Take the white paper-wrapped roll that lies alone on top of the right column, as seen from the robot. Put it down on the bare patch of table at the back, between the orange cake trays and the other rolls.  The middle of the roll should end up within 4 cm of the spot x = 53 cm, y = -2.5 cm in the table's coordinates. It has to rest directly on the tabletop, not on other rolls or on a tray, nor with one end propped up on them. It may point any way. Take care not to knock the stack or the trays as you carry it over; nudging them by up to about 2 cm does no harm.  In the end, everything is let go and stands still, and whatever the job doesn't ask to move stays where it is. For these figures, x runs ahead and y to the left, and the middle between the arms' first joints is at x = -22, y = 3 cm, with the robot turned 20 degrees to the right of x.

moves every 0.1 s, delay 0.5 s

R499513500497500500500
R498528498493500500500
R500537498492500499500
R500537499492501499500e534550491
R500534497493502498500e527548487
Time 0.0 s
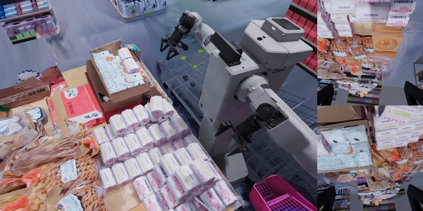C550 R513694501447580473534491406089e565707607 L569694355441579484539510409089e678707313

R499529494492502500500
R499527492493502501500
R501528492494502499500
R502528489494503498500
R500526489494504499500e517528485
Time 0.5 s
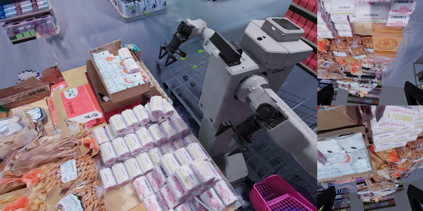C550 R511708501446577466533483407089e577721605 L569694355441579484539510409090e678707313

R501525486495504499500e514525486
R501523485495504500500
R501522483495505500500
R501521483495506499500
R501518481496506498500
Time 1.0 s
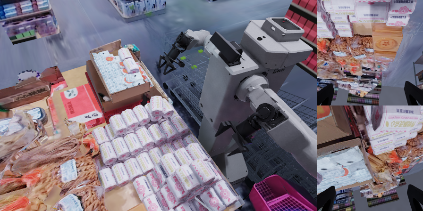C550 R510721498444574462530475408089e587737599 L569694355441579484539510409090e678707313

R501516479497506499500
R500511480498506499500
R500508482499507499500
R499504483499506499500
R498502484500506499500
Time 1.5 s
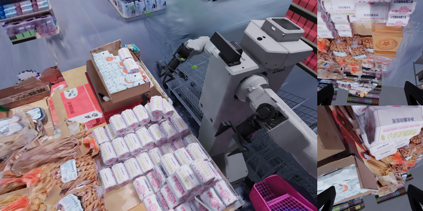C550 R510735490441571462520467408089e590746593 L569694355441579484539510409090e678707313

R497500486500506499500
R497500486500506499500e448487495
R497499487500507498500e446487492
R496498488501508497500e445491487
R496498489502509496500e445496481
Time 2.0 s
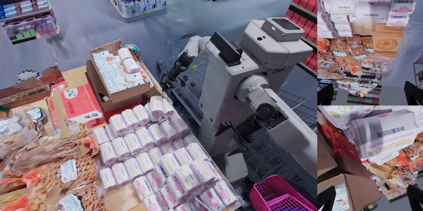C550 R510741482439572467508464407089e578745593 L569694355441579484539510409090e678707313

R496499488502510495500e444500476
R497499489502510494500e446498476
R497499489502509494500e447496476
R497498490502509494500e448493477
R497498491502509494500e450491478
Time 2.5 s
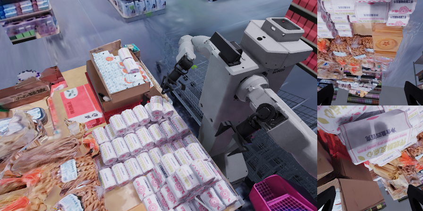C550 R510742477439574472499464407089e560743591 L569694355441579484539510409090e678707313

R497498492502509494500e450485481
R497498493502509493500e448473486
R497498494502508493500e448462490
R496497495503509493500e448454493
R496498496503509493500e449448494
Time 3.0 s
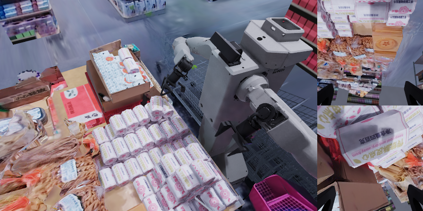C550 R510742474441577477490465407089e548743586 L569694355441579484539510409090e678707313

R496498497503509493500e450445495
R495498498503510492500e452442495
R495498499504511492500e453440494
R494498500504512491500e455439494
R494498501504512490500e456438493
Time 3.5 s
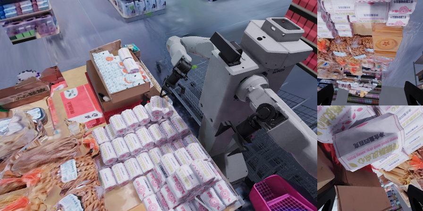C550 R510742471444581481483467407089e536738582 L569694355441579484539510409090e678707313

R494498500505515487500e454433490
R493498500505517484500e452427487
R492498500506519482500e451423485
R492498500506521480500e452419484
R491498500507524476500e451415481
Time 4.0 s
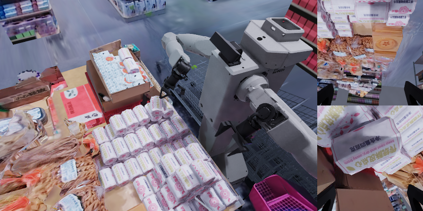C550 R510742469448584484478469408089e527730580 L569694355441579484539510409090e678707313

R491498499508527473500e451413478
R491497498510529471500e450410475
R491495496511531469500e450409471
R491494496511531469500e453411471
R491493497510529472500e458418474
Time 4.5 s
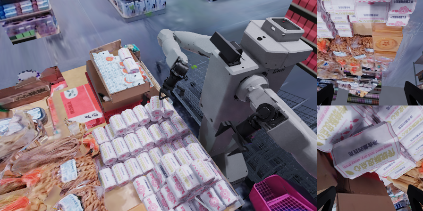C550 R510743467454588488471472408089e519722578 L569694355441579484539510409090e678707313

R491491498510527475500e463424476
R491490499509525478500e468431480
R491490500508523482500e473438483
R492490501507520485500e478445486
R492490501506517488500e483453488
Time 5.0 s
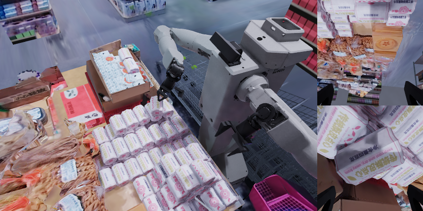C550 R510745466465594494461480410089e513713575 L569694355441579484539510409090e678707313

R493490502505514490500e487461491
R493491501504511493500e490470494
R494492501502508496500e494478496
R496494500501505499500e497487498
R498497500
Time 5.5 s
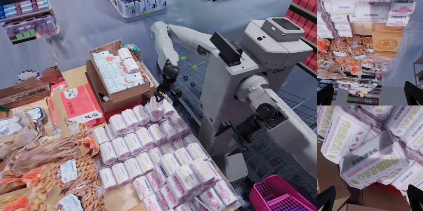C550 R509745466478597502449490415089e507704571 L569694355441579484539510409090e678707313

hold
R502502501
R502502501
hold
hold
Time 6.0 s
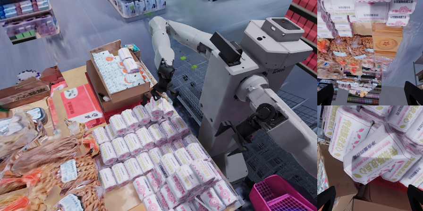C550 R507742466484599507440496420089e504695569 L569694355441579484539510409090e678707313

hold
Re500491501
Re500488501
R497496499
R495494497
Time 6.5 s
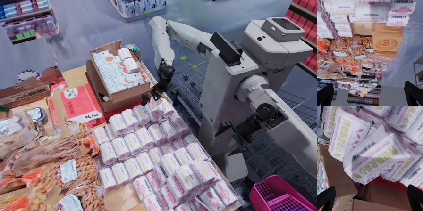C550 R507742466484599507439496421089e504695569 L569694355441579484539510409090e678707313

R499498499
hold
hold
R500503498494502498500
R501505497489505495500
R502508501488507494500
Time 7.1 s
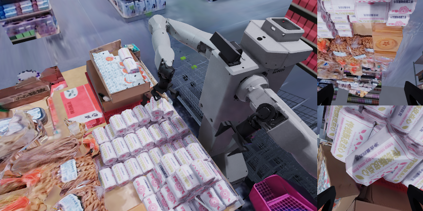C550 R508743466486599508439498421089e504693570 L569694355441579484539510409090e678707313

R502511504489507494500e521504524
R502510502489506495500e520503522
R501505501490506496500
R499503499489506497500
R503509501490506495500
R503510503491506496500
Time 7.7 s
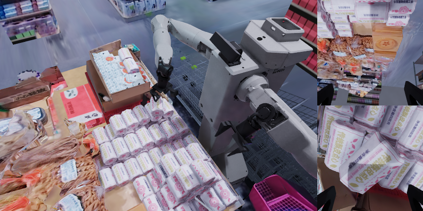C550 R508744464491599494435489425089e509695575 L569694355441579484539510409090e678707313

R502508502491506497500
R501507501491506498500
R502507501491506498500
R502507501492507498500
R502507501492507498500
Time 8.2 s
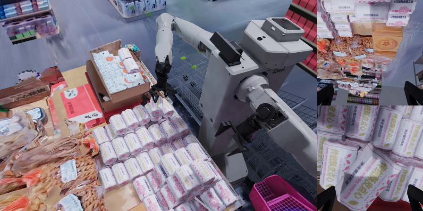C550 R508747462496597475426480436089e518697584 L569694355441579484539510409090e678707313

R501507501492507499500
R501507502493507499500
R502507502493507500500
R502507501494507500500
R502507501495508499500
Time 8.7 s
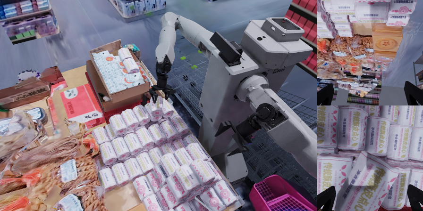C550 R508749461494591460419472448089e526698590 L569694355441579484539510409090e678707313

R501508501495509499500
R501507502496509500500
R502507503497509500500
R501506502497509500500
R501507502498510500500
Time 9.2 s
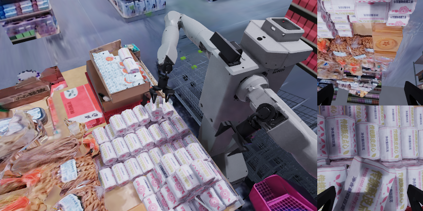C550 R508751460488585449414465463089e532698595 L569694355441579484539510409090e678707313

R501507502499510500500
R502506501499509500500
R501507501499508499500
R501508500500508499500
R499513500500504499500
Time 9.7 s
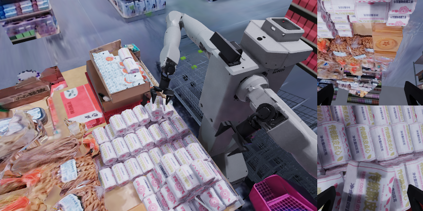C550 R507753459479581445410462479089e535699596 L569694355441579484539510409090e678707313

R498516499
R497517499
R496511500
R498508499
R497508499
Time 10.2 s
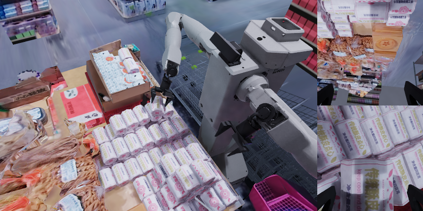C550 R506756460469580448408461496089e534700596 L569694355441579484539510409090e678707313

R498509500
R498508500
R499505499
R498505499
R499506499
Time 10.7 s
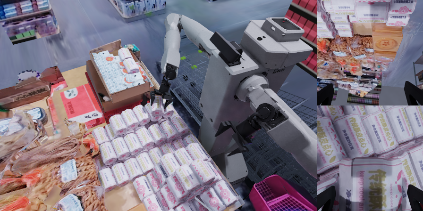C550 R504762460470580448407462496089e533702595 L569694355441579484539510409090e678707313

R499505500500500500460
R500503499500500500460
R500501499500500500460
R500501499500500500460
R500501499499500500460
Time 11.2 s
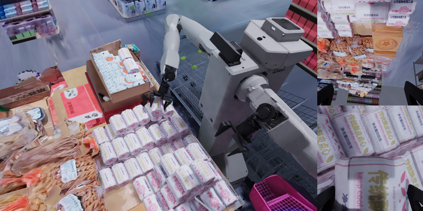C550 R503764460470580448407462496089e533703594 L569694355441579484539510409090e678707313

hold
R500490499500499500490
R500480498500498500490
R497469492499492500490
R493458484498486503490
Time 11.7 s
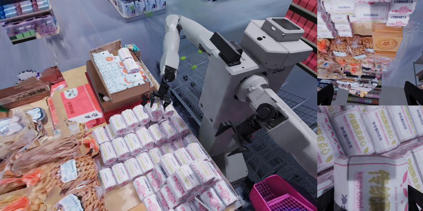C550 R503765460470580448407462496081e532703594 L569694355441579484539510409090e678707313

R486459481497484505490
R486466480497483504490
R489475480498482503490
R490477479498482503490
R492482485497490503490
R494489492498497503490
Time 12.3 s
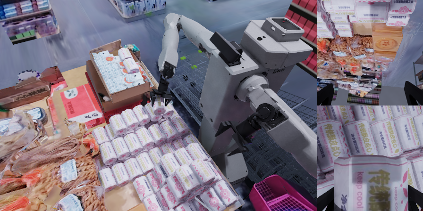C550 R505757457481582447408466482081e531701593 L569694355441579484539510409090e678707313

R498494497
R499495498
R498494498
R498494498
R498494498
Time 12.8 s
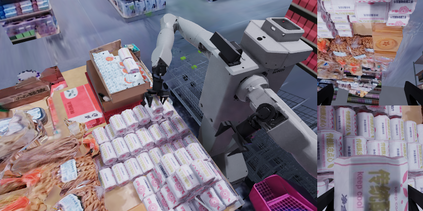C550 R501748450493581442415465461081e524700589 L569694355441579484539510409090e678707313

R498495498
R498495499
R498497499
R498497499
R499497499
R498498500
R498498500
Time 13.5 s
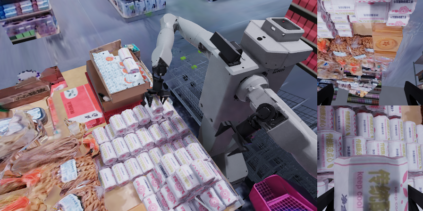C550 R501748450492581442415464461081e524700588 L569694355441579484539510409090e678707313

R499498499
R499498499
R499498499
R499498499
R499498499
R499498499
R499498500
R499498500
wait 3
R494495481499498500490
R488490464500496500490
R483487447500495500490
R483485441499495500490
R483487438499495500490e452505441
R482489434500495500490e453502436
R480490430500495500490e455500431
R479490426500495500490e457499426
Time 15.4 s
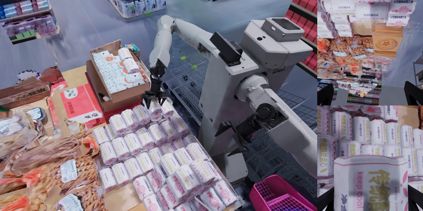C550 R498745443493581442416463459081e517701582 L569694355441579484539510409090e678707313

R478492422500495500490e461499422
R478494419500495500490e464498419
R478498417500495500490e468498416
R477500414500495500490e473498414
R477504414500496500490e478499414
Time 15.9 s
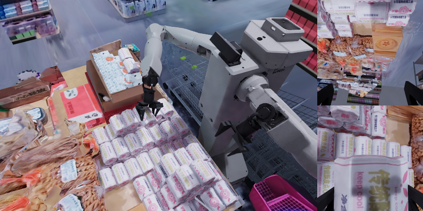C550 R490741419496580440420462454081e499703560 L569694355441579484539510409090e678707313

R478507414500497500490e483501414
R479512417e488503415
R480516419e493505417
R481521423e497508421
R483525427e502511424
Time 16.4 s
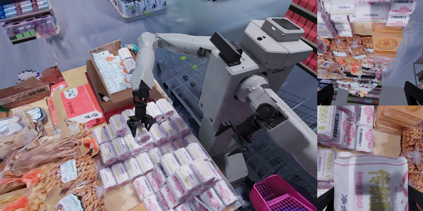C550 R481740394500580440422463450081e488703534 L569694355441579484539510409090e678707313

R485531432e506515429
R488537439e510518434
R491545447e513522441
R493548454501501498490e515523447
R495551462501502498490
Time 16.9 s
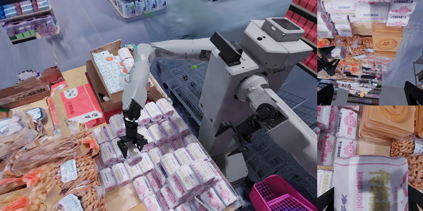C550 R472745366500580440423462449081e484705507 L569694355441579484539510409090e678707313

R496552468501503499490
R497555474500503500490
R500558479500503499490
R501559487501503498490
R503557491501503499490
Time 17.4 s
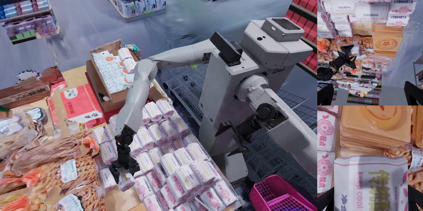C550 R464762343500580440422462450081e489712481 L569694355441579484539510409090e678707313

R503550494e521530484
R504546497500502499490e520529487
R506542498
R507540499
R505532498
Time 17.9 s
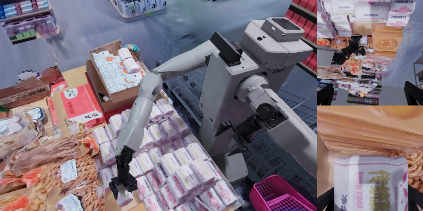C550 R460787333496580441420462454081e497724467 L569694355441579484539510409090e678707313

R504527497
R504521497
R505519498
R505514499
R504510498
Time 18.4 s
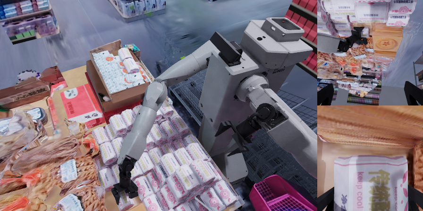C550 R460807333495581441418463456081e505735461 L569694355441579484539510409090e678707313

R504507499
R506506499
R505507501
R505507501
R505507501
